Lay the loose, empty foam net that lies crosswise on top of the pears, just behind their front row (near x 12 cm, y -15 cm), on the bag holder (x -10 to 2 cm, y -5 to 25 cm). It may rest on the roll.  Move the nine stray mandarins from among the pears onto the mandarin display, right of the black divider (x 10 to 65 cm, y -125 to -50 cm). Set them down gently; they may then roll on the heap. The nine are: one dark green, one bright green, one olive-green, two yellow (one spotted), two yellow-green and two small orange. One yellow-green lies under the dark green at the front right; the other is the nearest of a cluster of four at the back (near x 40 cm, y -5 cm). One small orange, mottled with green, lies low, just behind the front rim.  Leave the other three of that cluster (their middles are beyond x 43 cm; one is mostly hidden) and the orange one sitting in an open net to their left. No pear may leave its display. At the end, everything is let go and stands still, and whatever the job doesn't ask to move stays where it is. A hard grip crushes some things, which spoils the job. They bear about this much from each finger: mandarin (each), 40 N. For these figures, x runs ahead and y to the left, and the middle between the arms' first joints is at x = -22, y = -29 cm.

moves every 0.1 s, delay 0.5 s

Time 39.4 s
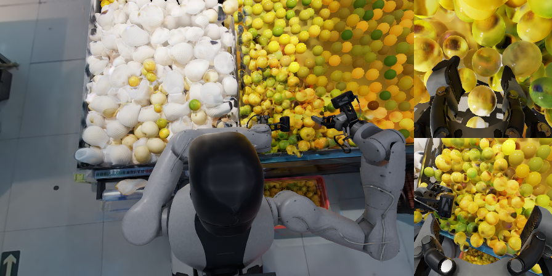C573 R611718345466558574590497543121e636715226 L568778354526580554512552416054e480700304

L491455484e488459500
L475451487498491498500e481454500
L458453491498483499500
L445465495496477499500
L440475496495473498500
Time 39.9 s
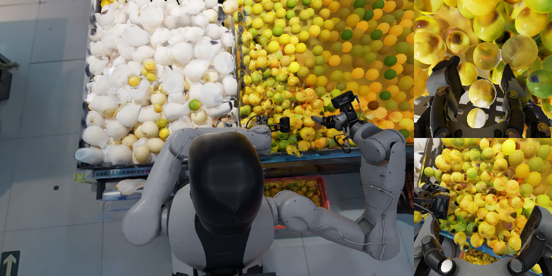C573 R611718345466558574590497543121e636715226 L567774351525580554513552416054e477696305

L437481499494472498500e468471497
L438482500494472497500e469468493
L435482508495471498496
L435485510495471499500
